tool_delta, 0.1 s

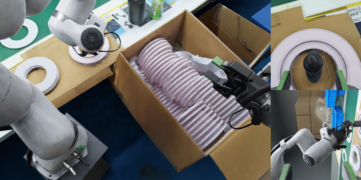R 230 545 329, -72 0 69, 0 100 0, 72. L -219 760 608, -26 75 60, 92 2 38, 66. Camera 863, 0 91 42, 100 0 0

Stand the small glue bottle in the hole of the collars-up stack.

R500500500500500500501 L514499430499501499501
